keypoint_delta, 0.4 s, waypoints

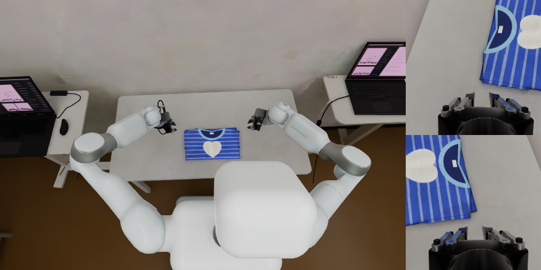R 246 1194 601, -30 92 25, 17 -20 96, 29. L -179 1190 588, 31 91 28, 24 21 -95, 29. Camera 1316, -2 91 41, 100 2 0

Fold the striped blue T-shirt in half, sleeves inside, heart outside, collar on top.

done
